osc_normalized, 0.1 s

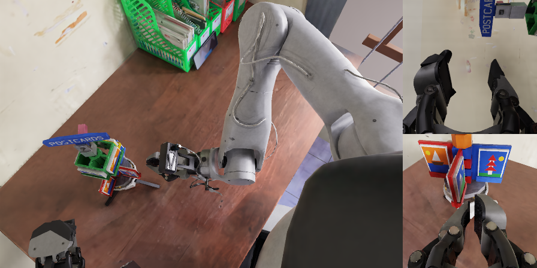R 425 -142 196, 93 29 -21, 30 -96 0, 4. L 450 48 440, 50 -86 8, 6 -6 -100, 42. Camera 229 -14 903, 12 -34 -93, -94 -34 0

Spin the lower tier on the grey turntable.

[0.027, 0.008, -0.004, 0.000, 0.000, 0.000, 0.94, 0.000, 0.000, 0.000, 0.000, 0.000, 0.000, 0.31]
